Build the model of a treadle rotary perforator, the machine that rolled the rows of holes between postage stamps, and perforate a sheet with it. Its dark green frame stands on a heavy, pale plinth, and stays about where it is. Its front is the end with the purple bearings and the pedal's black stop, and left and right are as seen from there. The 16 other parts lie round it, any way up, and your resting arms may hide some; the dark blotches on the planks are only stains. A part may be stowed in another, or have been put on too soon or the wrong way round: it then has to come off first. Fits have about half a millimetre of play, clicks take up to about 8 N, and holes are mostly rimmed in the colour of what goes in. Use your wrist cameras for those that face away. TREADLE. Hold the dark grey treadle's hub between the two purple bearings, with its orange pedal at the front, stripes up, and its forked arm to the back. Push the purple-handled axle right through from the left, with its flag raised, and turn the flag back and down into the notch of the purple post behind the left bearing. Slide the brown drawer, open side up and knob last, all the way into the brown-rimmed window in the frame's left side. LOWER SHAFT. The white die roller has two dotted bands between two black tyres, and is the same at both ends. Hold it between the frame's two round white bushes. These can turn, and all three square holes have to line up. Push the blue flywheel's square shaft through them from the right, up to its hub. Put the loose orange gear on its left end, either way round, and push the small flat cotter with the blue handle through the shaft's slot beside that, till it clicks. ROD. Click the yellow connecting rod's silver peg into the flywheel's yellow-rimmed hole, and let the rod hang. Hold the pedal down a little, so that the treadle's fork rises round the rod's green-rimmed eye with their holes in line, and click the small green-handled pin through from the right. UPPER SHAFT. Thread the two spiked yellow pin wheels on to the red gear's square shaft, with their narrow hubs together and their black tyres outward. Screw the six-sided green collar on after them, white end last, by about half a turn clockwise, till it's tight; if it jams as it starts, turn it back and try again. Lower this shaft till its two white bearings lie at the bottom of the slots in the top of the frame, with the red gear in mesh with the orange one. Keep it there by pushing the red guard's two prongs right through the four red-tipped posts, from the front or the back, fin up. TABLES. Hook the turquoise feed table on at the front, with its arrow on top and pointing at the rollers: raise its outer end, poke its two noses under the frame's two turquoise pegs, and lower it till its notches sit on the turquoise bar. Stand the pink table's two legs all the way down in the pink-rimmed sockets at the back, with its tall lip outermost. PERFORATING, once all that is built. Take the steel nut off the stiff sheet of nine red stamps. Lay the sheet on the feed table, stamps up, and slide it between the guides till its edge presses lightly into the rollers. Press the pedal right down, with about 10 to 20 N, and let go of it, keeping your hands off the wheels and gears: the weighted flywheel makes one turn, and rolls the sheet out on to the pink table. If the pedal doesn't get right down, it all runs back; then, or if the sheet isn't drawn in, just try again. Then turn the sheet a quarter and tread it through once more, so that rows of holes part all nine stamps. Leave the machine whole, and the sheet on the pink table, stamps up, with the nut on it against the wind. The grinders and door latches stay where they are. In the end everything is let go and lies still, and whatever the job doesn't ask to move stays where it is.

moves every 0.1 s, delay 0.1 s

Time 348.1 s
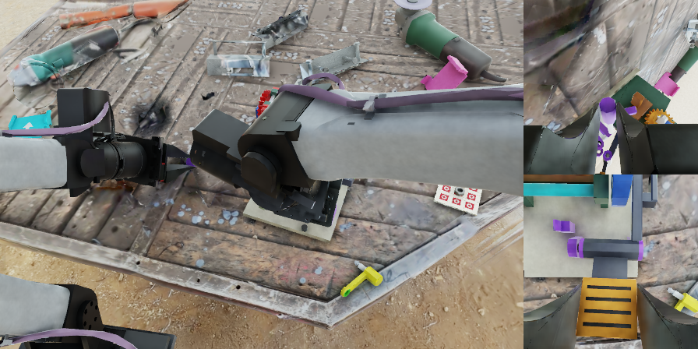C551 R510622328528576558592496461048 L457626358539567563521427565015

L531512485511512491490
L522510488507507495490
L516509491504503498490
L511499496504501499490
L506491501505499499490
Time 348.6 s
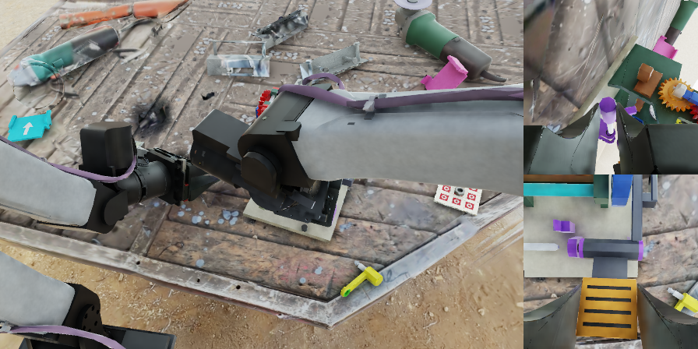C551 R510622328528576558592496461048 L469630354553553566521416550015

L500496502502497500490
L498503501500497501490
L497503501
L498502502
L498500502
